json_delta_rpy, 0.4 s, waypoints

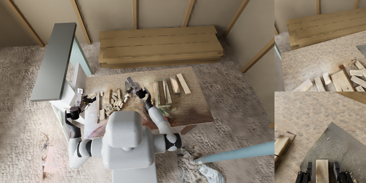R 599 -11 29, 60 38 -71, 53 -85 0, 43. L 466 327 168, 79 -23 -57, -28 -96 0, 71. Camera -127 -40 1279, 49 -3 -87, -8 -100 -1

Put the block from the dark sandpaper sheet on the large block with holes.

{"right": {"position": {"x": 3.3, "y": 4.8, "z": -7.8}, "rotation": {"roll": 0.2, "pitch": 0.1, "yaw": 0.2}, "grip": 0.57}}
